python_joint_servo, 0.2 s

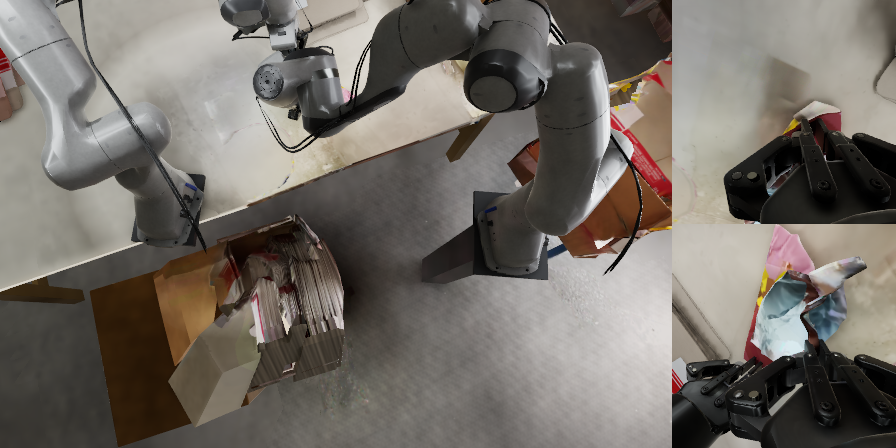R joints 51 38 23 -100 -52 126 26, 290 123 74, 41 -11 -90, -88 19 -43, 9. L joints 34 52 -64 -128 62 134 53, 422 168 26, -5 -8 -100, 80 -60 1, 12. Camera -304 -10 1147, 22 1 -98, 8 -100 0
right.servo_j([0.896, 0.666, 0.398, -1.745, -0.912, 2.192, 0.453])
right.gripper.move(0.009)
left.servo_j([0.588, 0.902, -1.121, -2.233, 1.077, 2.340, 0.919])
left.gripper.move(0.012)

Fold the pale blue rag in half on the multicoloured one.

right.servo_j([0.872, 0.632, 0.402, -1.806, -0.921, 2.240, 0.456])
right.gripper.move(0.000)
left.servo_j([0.591, 0.905, -1.122, -2.237, 1.073, 2.338, 0.922])
